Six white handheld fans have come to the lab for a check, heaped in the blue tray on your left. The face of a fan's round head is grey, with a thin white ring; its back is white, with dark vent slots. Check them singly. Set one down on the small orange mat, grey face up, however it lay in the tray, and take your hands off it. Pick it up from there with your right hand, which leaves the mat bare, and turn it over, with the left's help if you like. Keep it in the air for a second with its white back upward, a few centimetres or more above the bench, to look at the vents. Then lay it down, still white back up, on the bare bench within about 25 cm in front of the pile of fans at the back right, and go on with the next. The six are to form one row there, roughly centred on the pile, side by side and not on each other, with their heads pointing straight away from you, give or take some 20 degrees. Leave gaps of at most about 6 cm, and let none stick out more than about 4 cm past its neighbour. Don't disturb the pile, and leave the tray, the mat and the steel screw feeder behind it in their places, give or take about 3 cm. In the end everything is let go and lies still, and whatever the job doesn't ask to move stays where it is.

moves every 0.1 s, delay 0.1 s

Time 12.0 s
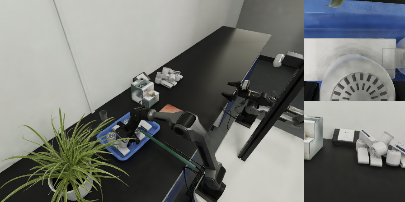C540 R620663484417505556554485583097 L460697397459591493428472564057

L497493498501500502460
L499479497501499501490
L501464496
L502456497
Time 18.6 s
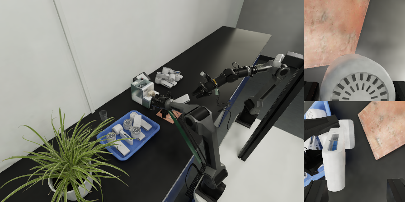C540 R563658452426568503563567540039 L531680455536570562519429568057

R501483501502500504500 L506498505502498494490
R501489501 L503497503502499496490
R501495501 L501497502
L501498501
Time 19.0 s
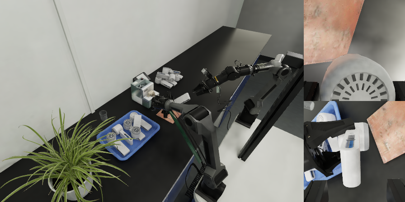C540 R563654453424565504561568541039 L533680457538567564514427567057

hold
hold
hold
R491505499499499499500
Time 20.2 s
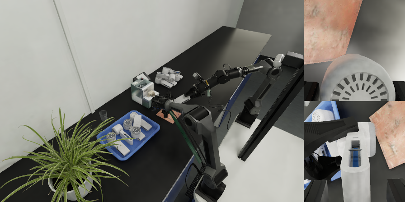C540 R551663452426567502562567542039 L533680457538566564514427567057

R486506503
R489504503499501503500
R492501503499501503461
R495498503499501503461
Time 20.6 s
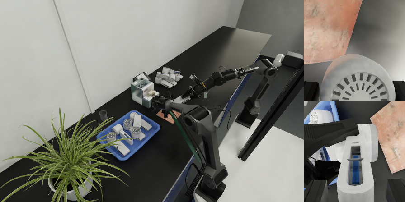C540 R548665452426567501561567542023 L533680457538566564514427567057

R497498503500501502477
R497498503500501502480
R497498503500501502480
R497498502500501502480
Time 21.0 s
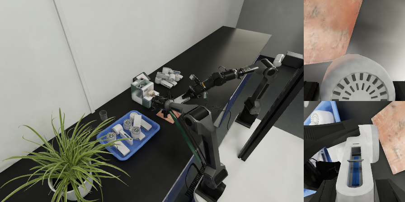C540 R548665452426567502562567541020 L533680457538566564513427567057

R499501502500500501490 L501500499499500500540
R501504502500500500490 L501500499499500500540
R502504502 L501500499500500500533
R502504499513488498490 L501502501497499505513
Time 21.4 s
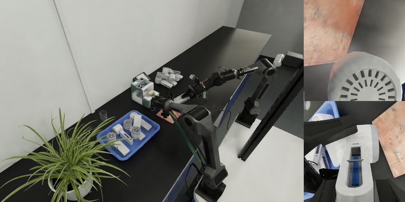C540 R548666453425566502561568541020 L532680457538567564513427568095

R502502498527477497490 L498504502494496510500
R501498498541465497490 L493505503493494513500
R501497498549458497490 L487504504494493515500
R501496497554454497490 L485502504497494511500
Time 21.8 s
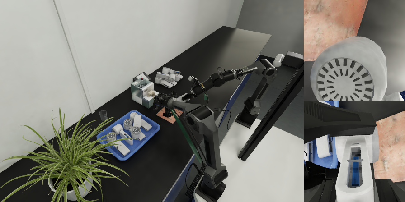C540 R548668454427568503543543580020 L535681457533574559519434572096

R501495497556452497490 L486501503499495508500
R500494496556452497490 L487501503501496505500
R500494496556452496490 L487501503501496505500
R500494495556452496490 L487501503501496505500
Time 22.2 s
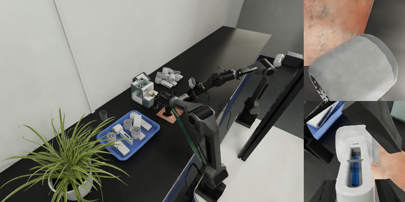C540 R548668456427569504490484598020 L535681457530575558520435573096

R501495495555453496490 L488500503501496505500
R501495495555453496490 L490500502501497504500
R501495496555453496490 L493500501500498502500
R501496496555452496490 L496501500
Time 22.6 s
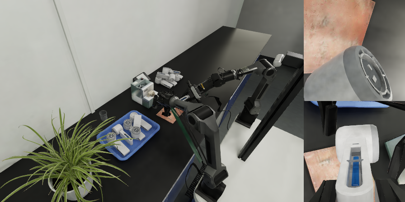C540 R547666456427568507444436552020 L532681458526576560520435573096

R501496496555452496490
R502497496552456496490
R502497495548459497490
R503498495530474498490
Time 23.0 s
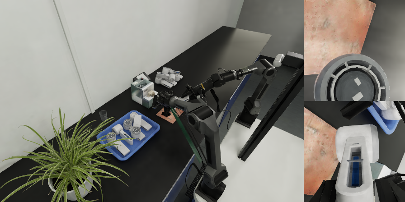C540 R546665456426567508434431470020 L532681458525576560520435574096

R503497495515486499490
R502496495504495500490
R502496495
R502496495
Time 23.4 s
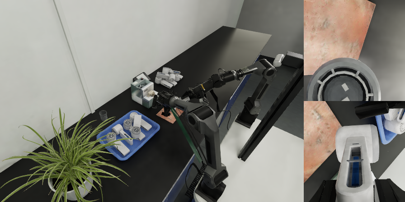C540 R546665456426567508436435459020 L532681458525576560520435574096

R502496495
R502496496
R502496497
R502497499
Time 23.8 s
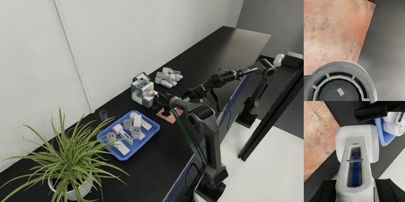C540 R546665455426567507437434459020 L532681458525576560520435574096

R502499500
hold
hold
R501502500
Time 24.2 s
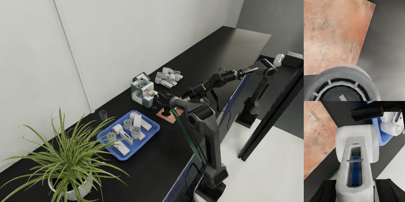C540 R546664455426567507437434459020 L532681458525576560520435574096

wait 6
L499501496
L499502491
L499502492500500500460
L499501494500500500460
L499498497501500501460
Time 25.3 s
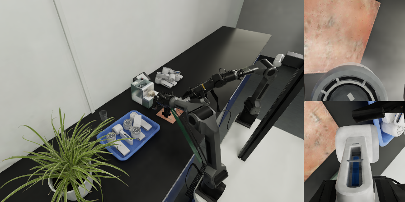C540 R546664455426567507437434459020 L532682456526577559520436574062

L499498497501500501460
L500496499502500501460
L500496499502500501460
L500497499502500501460
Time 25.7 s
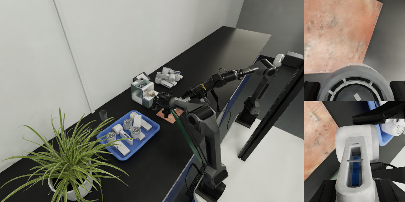C540 R546664454426567507437434459020 L532683456525577559519436575055

R500500501500500500515 L500497500
R500500501500500500515 L500497501
R500501501500501500512 L500497501
L501498500
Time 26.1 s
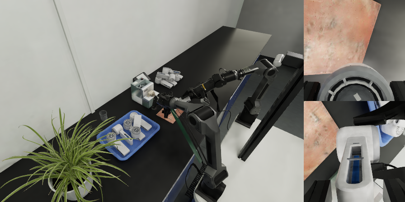C540 R546664454426567507437434459034 L531682456524576560521436573055

hold
hold
R512491502 L500501501499501500490
R523482504500501500500 L499503502498502502490
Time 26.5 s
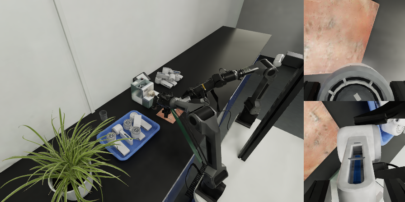C540 R547663455425566507437434459034 L532682456524576560521435573055

R532476506 L499503503498503503490
R526485506 L500505502498503502490
R527491513500504498500 L498510504496506507490
R530494519500506498500 L497514508495509512490
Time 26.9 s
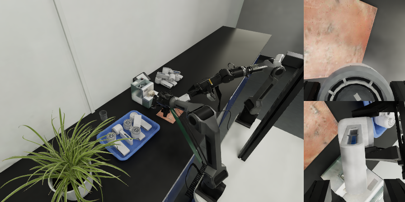C540 R555654456424564508439432460034 L530682457522577560525436573055

R527497519500506498500 L498514508495510512490
R522500519500506499500 L496515510494511515490
R519503518500506499500 L493515512494512518490
R515505516500505498500 L491515514494514521490
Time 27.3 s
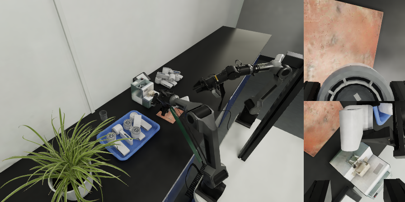C540 R563651462423563513438431464034 L529686460517583554542445572055

R512506513500504498500 L490514515494515523490
R507507509500503497500 L488512517495515524490
R504508506500502497500 L487510518495514525490
R502509504500501497500 L485507519496514525490
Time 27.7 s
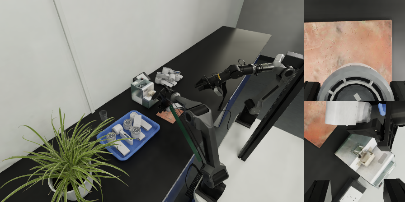C540 R566650465423562515437430466034 L526691465506588547563460566055

R501509503500501497500 L484504520496514526490
R501509503500501497500 L483502522497513527490
R500508502499501497500 L483500523498513528490
R500508502 L483499525499513529490
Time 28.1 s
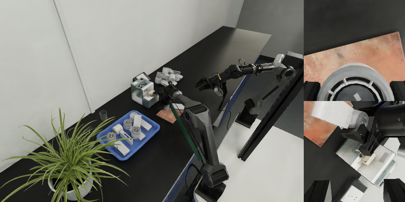C540 R567651466423562515437430466034 L523695472493590543579480557055

R500507501 L482499527500513530490
R499506500 L482506528502511528490
R499505500 L483513529504511526490
R499503500 L486506522504508520521
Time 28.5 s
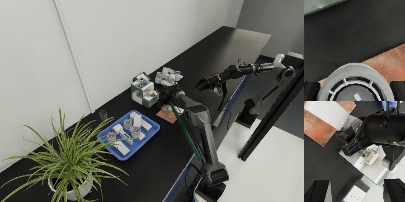C540 R567652466424564516435431467034 L521702478479589541589500546055

L488495516505505514521
L489489511505503510517
L490488508504502509500
L490489507503502508500
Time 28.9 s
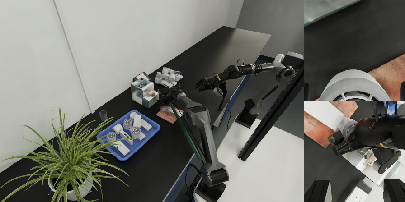C540 R567652466425564515435431467034 L521704480475587544590504543075

L490489506503502508500
L491490506503501507500
L499482497502501505500
L507474488
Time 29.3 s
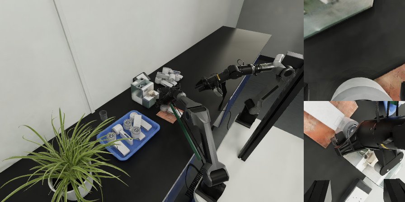C540 R567652466425564515435432467034 L519701480471584545590509543075

L512466481502497500500
L515462480504494499500
L513467481504493498500
L512469480506491498500
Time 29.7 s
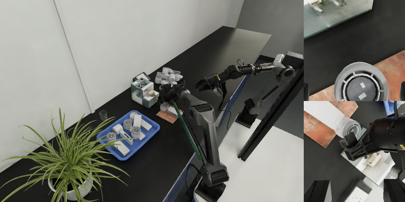C540 R567652466425564515435432467034 L523689475469582547588506547075

L512470477507490497500
L511474479507490497500
L511474479508490497464
L512474476508489497464
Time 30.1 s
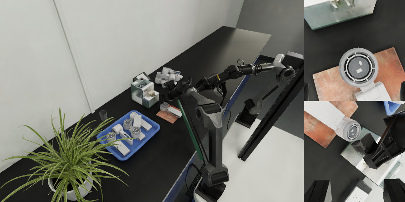C540 R567652466425564515435432467034 L527678469466579551582498558061

L509482481506492497479
L509484480507492497500
L510485478507491496500
L511485474508490495500
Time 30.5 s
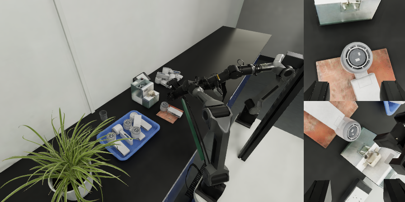C540 R567652466425564515435432467034 L530669462463575555574488566040

L511484474509490495500
R498501500496504500535 L511487473509491495500
R495503501492507500535 L511490473509491495500
R492506501487512500521 L511492471509491494500
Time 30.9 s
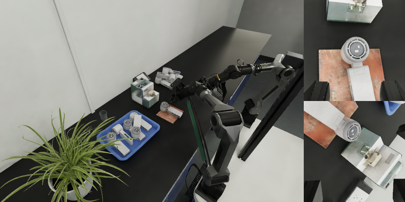C540 R566653466425565515434431472066 L535660452461570560564474572040

R491507501485514500500 L512493469510491493500
R490507501483516501500 L512497468510491493500
R490507501482517501500 L511500469509492493500
R490507500482517501500 L510504470509492492500
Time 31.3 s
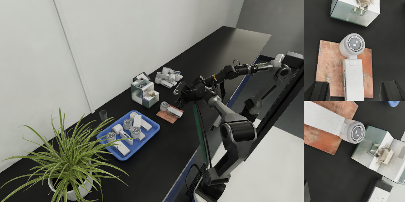C540 R562656467429568516431428501069 L540652439459562567551455573040

R490507500483517501500 L510506471508493492500
R490507500483518501500 L510509472508493492500
R490507500483518501500 L509512473507494492500
R491507499483518501500 L507515480505495494500
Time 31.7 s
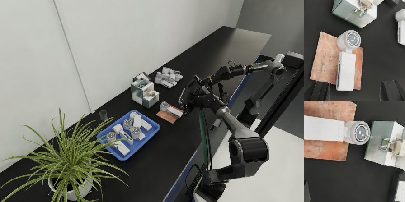C540 R559660468432571517433430526069 L544649429459556572540441569040

R491507499484518502500 L505517486502497495500
R491507499484518502500 L502518496
R491507499484519502500 L500518502496500500500
R491506499484519502500 L499518506494501502500
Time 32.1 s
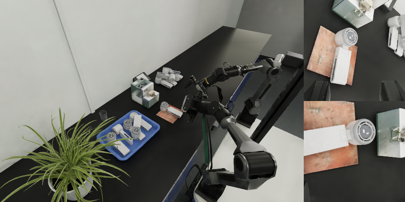C540 R556664468435574518442437552069 L545649424460553575534433566040

R492506499485519502500 L498519506494501502500
R492506499485519502500 L498519506493501502500
R492506499485519503500 L498519507493501502500
R492506499485520503500 L498517506494501502500
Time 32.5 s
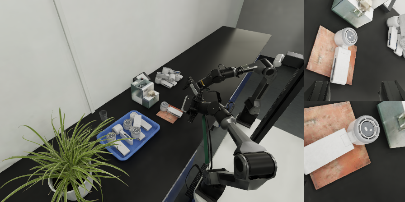C540 R553669468439577519457448574069 L545650424459554574535434567040

R493505499486520503500 L498512504495501501500
R492504499486520503500 L499507502
R493504499487520503500 L499503501
R493504499487520503500
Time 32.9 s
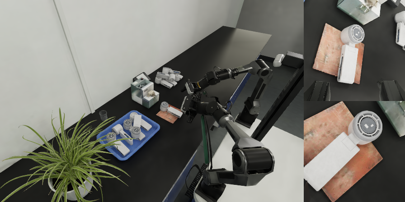C540 R550673468442579520478461590069 L545653425460556572537438569040

R494505499487520504500
R494504499487520504500
R493504499488520504500
R492503499488521504500
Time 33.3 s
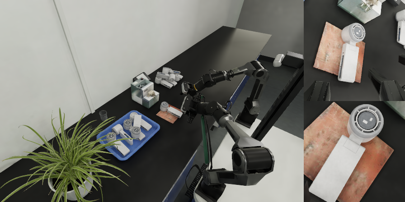C540 R546679468446581521504478597069 L545654425460557572536438569040

R493503499488521504500
R494503500489521504500
R495502500489521504500
R498497500494514503500
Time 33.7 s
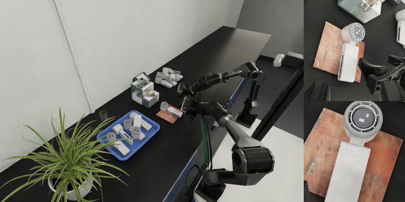C540 R544684467449583522526490596069 L545653425460557572536437569040

R499496500495512503500
R499495500496511503500
R498495500495512504500
R500493500497509503500
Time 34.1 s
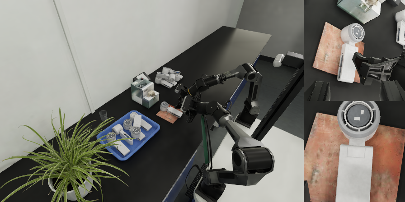C540 R542687467450584523540499592069 L545653425460557572536437569040

R500492500498508503500
R500492500498508503500
R500493501497510503500
R501492501498508502500
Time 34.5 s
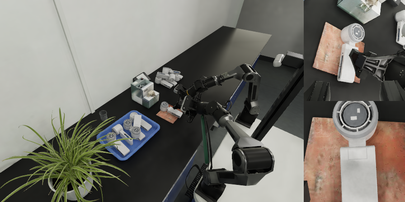C540 R541689467451584523550505587069 L545653425460557572536437569040

R502490501500505502500
R503487501
R503486501503500501500
R504486501503500501500
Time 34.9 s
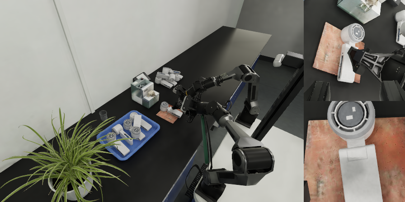C540 R540690467452584524554507584069 L545653425460557572536437569040

R504486501503499501500
R503486500
R503488500
R502493500
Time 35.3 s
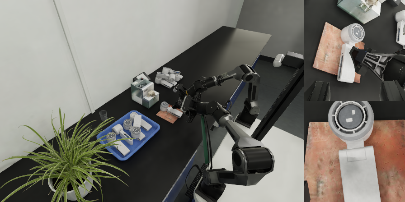C540 R541687467451584525553506584069 L545653425460557572536437569040

R501497500
hold
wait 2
R497509502500499497500
R494517505500497495500
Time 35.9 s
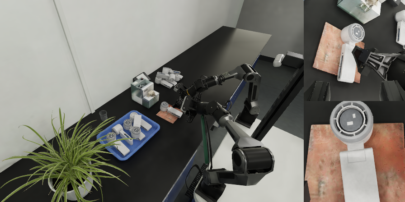C540 R541687467451584525552504585069 L545653425460557572536437569040

R490527507500496493500
R488534510499496492500
R487532510499497493500
R487528509499498496500
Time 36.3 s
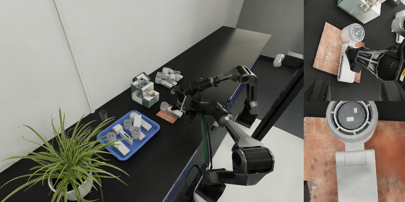C540 R538695469456587524548500588069 L545653425460557572536437569040

R487523508
R486520507
R485515506
R485512506498501503500
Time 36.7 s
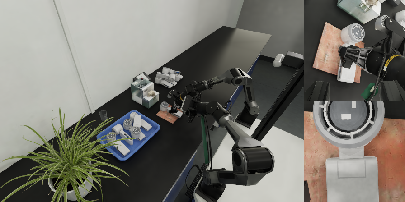C540 R535703471459588523547498588069 L545653425460557572536437569040

R487510506498501503500
R489510505498501503500
R492506504499501502460
R494503503499501502460
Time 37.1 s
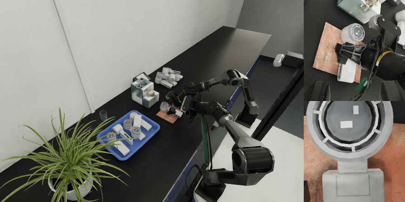C540 R533706472459588523547499588055 L545653425460557572536437569040

R494499503499501502460
R495499503499501502460
R495499503499501502460
R495499503499501502460
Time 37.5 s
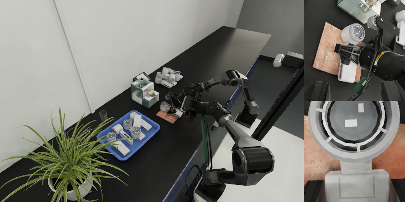C540 R533706472458588523547499588044 L545653425460557572536437569040

R500489503497503501490
R505479504495506500490
R511477503490510499490
R515476502486513499490
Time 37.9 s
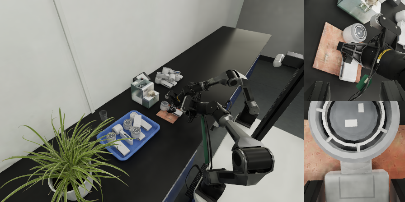C540 R534705473461590521552502586044 L545653425460557572536437569040

R515478501484515500490
R514482499483516501490
R513484497482516501490
R513485495481516501490
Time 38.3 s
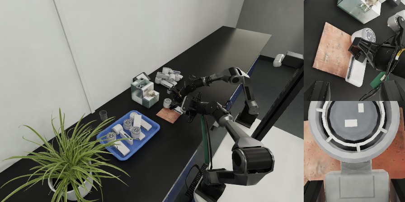C540 R538700474464593512565516574044 L545653425460557572536437569040

R514486493480516500490
R514486492480516500490
R513486490479516499490
R512486489479515500490
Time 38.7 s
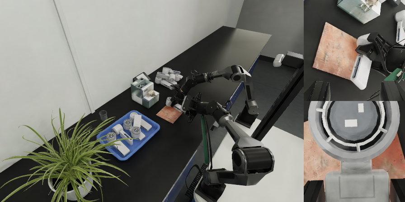C540 R541697473465594500577528557044 L545653425460557572536437569040

R511484487478515500490 L503500507
R510482487478514501490 L506499515500501499500
R509481485477514500490 L510500523500502498500
R509480485476513500490 L514500528500503498500
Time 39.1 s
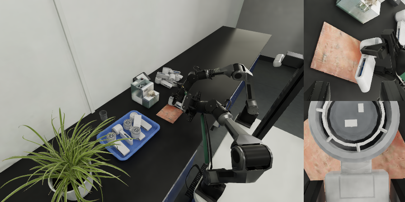C540 R543692471464592487584538537044 L546653429461557572536438569040

R508478484476513501490 L516501530501503498500
R506477483477512502490 L516500529501503498500
R505481484482509501490 L512498521501503499500
R505483484483507501490 L511497517502503500500
